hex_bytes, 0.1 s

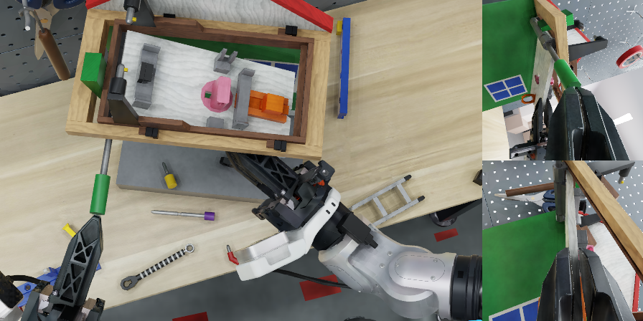R -7 583 175, -76 -29 58, 34 -94 -4, 7. L -128 560 92, 34 -30 89, 5 -94 -34, 0. Camera 791, 0 96 26, 100 0 0

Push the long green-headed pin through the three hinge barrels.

800800800800800800FFF8057F8816800800800FFF
